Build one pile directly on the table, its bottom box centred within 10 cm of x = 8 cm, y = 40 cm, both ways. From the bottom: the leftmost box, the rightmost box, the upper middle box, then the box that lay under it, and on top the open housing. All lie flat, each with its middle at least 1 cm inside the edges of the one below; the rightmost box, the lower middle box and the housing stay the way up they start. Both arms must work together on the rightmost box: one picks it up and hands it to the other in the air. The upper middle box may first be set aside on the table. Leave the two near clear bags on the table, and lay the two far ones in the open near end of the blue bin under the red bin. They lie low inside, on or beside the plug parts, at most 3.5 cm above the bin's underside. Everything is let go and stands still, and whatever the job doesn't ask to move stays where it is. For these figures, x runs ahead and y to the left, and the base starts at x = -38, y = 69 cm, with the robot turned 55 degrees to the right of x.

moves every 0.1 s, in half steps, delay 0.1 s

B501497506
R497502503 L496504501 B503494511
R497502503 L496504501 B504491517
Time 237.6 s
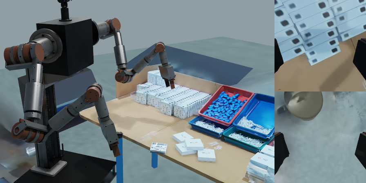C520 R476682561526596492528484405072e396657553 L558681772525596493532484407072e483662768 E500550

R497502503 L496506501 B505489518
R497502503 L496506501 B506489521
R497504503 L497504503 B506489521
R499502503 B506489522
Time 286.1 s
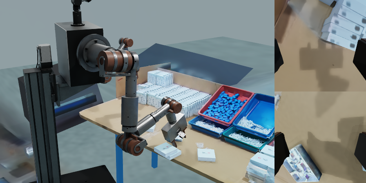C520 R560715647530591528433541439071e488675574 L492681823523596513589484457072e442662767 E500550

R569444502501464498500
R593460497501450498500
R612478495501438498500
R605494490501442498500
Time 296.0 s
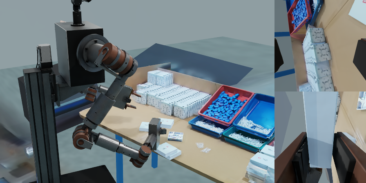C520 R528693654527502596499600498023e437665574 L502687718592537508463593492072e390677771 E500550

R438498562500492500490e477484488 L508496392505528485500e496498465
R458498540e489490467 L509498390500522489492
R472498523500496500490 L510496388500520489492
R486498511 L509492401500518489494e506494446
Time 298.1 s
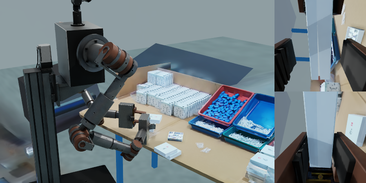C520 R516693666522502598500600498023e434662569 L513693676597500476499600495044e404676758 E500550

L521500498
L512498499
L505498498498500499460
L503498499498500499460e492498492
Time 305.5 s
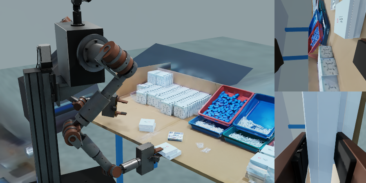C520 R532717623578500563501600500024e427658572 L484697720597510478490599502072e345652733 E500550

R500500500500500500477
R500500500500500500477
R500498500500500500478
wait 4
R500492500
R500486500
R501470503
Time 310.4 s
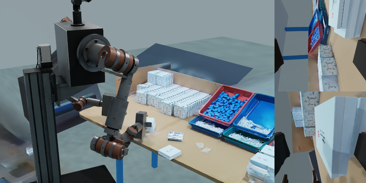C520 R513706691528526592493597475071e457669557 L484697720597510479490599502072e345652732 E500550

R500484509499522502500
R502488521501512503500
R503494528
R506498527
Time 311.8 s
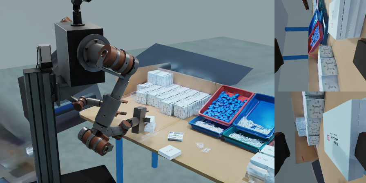C520 R514702698539525589489597477071e443666569 L484697720597510479490599502072e345652732 E500550

R495494447498504499500e462478472
R498494422501508498500
R501504400500512500500
R507506387499516502500e431450467
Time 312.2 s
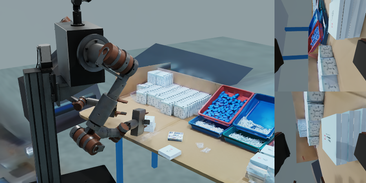C520 R514701685542525587490597478071e435661565 L484697720597510479490599502072e345652732 E500550

R505508386500516500500e437448474
R506510384500518500500
R509512383499518502500
R510510384499518502500
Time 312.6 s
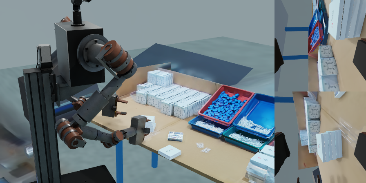C520 R516702661553524582487597480071e421651561 L484697720597510479490599502072e345652732 E500550

R511512387498518499500
R513514388500518500500
R527524396500518500500e494488484
R537532403498518499500e508504488
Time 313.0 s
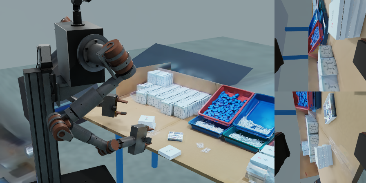C520 R520704637564523574485597483071e415644559 L484697720597510479490599502072e345652732 E500550

R543536419501516498500
R546540433501516498500
R533528456500512500500
R520516474500506500500
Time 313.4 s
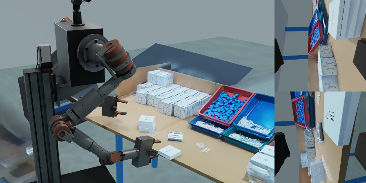C520 R528712620572523565483597485071e417647559 L484697720597510479490599502072e345652732 E500550

R509506489e508504493
hold
hold
hold
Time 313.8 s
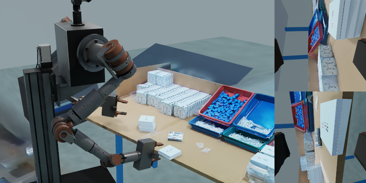C520 R530714618574522564483597485071e418649559 L484697720597510479490599502072e345652732 E500550

hold
R502506501504500495500
R504512502507500490500
R512524508511500485486
R518532514516500483486
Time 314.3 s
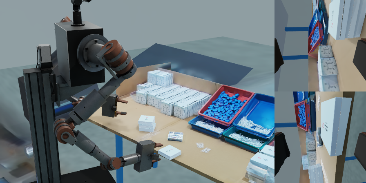C520 R530716619574516565489599489066e421652561 L484697720597510479490599502072e345652732 E500550

R525534518515502485486
R529528524513500486489e559546550
R529514524506500492493e539530544
R530504520501502498495
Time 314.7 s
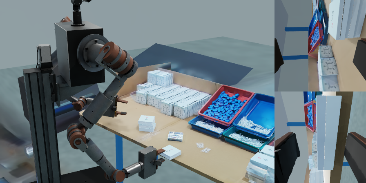C520 R536722622575500566500600499047e432661569 L484697720597510479490599502072e345652732 E500550

R516500514
R507498508
R505498504500500500460
R502498501500500500460
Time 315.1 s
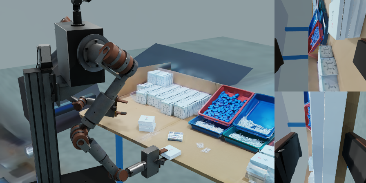C520 R538722625576500566500600500034e435663572 L484697720597510479490599502072e345652732 E500550

R500498500500500500477
R500500500500500500477
R500500500500500500477
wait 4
R500490500
R500484500
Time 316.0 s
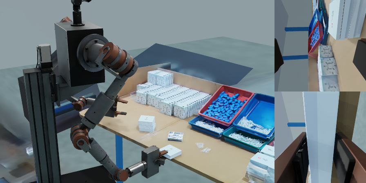C520 R539722625576500565500600499023e434663572 L484697720597510479490599502072e345652732 E500550

R502466501
R503452503
R508442517500498500490
R514434528
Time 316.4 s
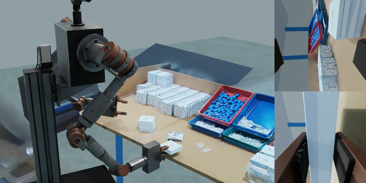C520 R540714626575500566500600499023e430660571 L484697720597510479490599502072e345652732 E500550

R509430548499490502490
R504430563497482503490
R487436578494476504490
R472448586494474504490
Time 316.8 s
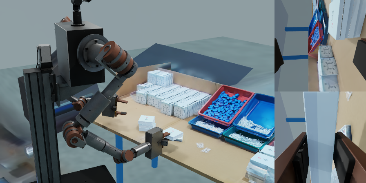C520 R541700638569503572498600498023e428658566 L484697720597510479490599502072e345652732 E500550

R457468590494472504490
R449484593491470505490e542512445
R444492595491470505490e553518449
R442494595492468503490
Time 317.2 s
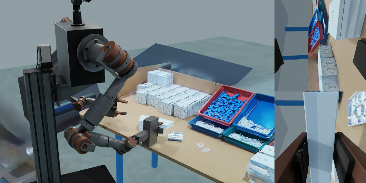C520 R531695657552511585494599491023e434659555 L484697720597510479490599502072e345652732 E500550

R443496597493468501490
R445496598495470502490e590532481
R453498595495474502490
R457502590493478501490
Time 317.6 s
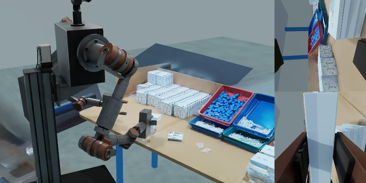C520 R519694678531517593494599484023e451665550 L484697720597510479490599502072e345652732 E500550

R471508575496484500490
R479514561499488497490e530518542
R494522537e494508543
R501524518
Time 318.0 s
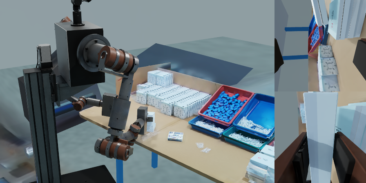C520 R513698692521520596496598480023e464670553 L484697720597510479490599502072e345652732 E500550

R500516509
R500510504
R501504503500500500514
R502500501500500500510
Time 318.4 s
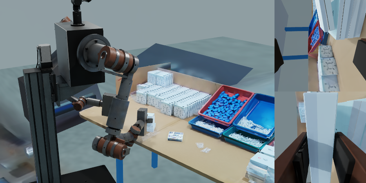C520 R513701695521520596497598480026e461671558 L484697720597510479490599502072e345652732 E500550

hold
hold
hold
hold
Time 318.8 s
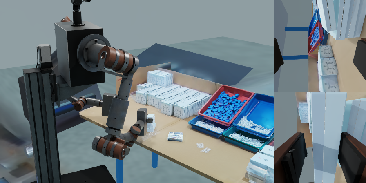C520 R513701695521520596497598480033e461671558 L484697720597510479490599502072e345652732 E500550

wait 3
R500500500500500500515
R500502500500500500515
R499500497500500500519
R499500497500500500515
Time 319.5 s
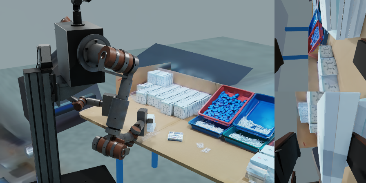C520 R513702695521520596497598480053e461671558 L484697720597510479490599502072e345652732 E500550

R497500488500502500511
R496496480500506500508
R496488480499514502500
R497480483499522502500
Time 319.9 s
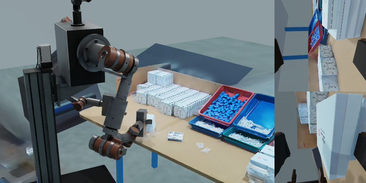C520 R513701692524520595496598480070e456669559 L484697720597510479490599502072e345652732 E500550

R497480497500522500500e406470543
R500482509501522503500
R504488520501514503500
R506494527
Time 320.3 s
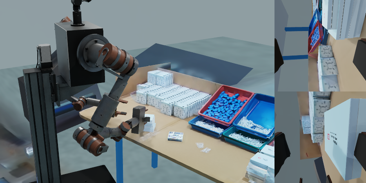C520 R513697692538520590492598481070e440664566 L484697720597510479490599502072e345652732 E500550

R506496525
R505498522
R502498514
R502498510
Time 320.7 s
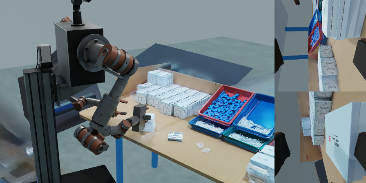C520 R514697696540520590492598481070e440665570 L484697720597510479490599502072e345652732 E500550

R500500504
hold
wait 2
R499500488
R497500477
